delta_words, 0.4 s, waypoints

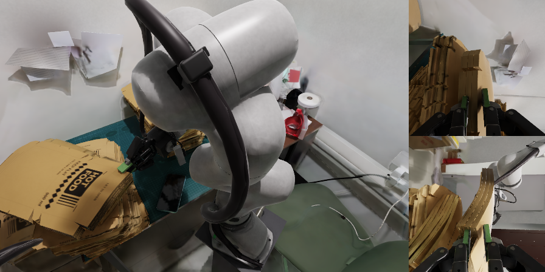R -229 532 374, -62 14 -78, -10 -99 -10, 22. L -558 543 278, -22 16 96, -4 -99 16, 22. Camera 795, 0 72 69, 100 0 0

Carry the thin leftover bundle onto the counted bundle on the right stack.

R left 2 up 2 away 8 cw 2 close 22 L right 5 up 14 near 1 tipaway 1 tipleft 1 close 22
